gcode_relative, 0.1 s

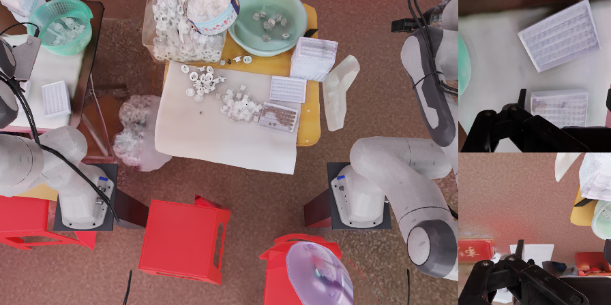R 354 -525 389, 48 2 -88, 0 100 3, 88. L 340 663 141, 7 7 -99, -98 18 -6, 88. Camera -246 -28 1251, 28 0 -96, -1 -100 0

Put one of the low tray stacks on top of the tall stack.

T2 G91 G1 X-5.8 Y1.6 Z-13.9 A-0.8 B0.5 C4.0 S87.6
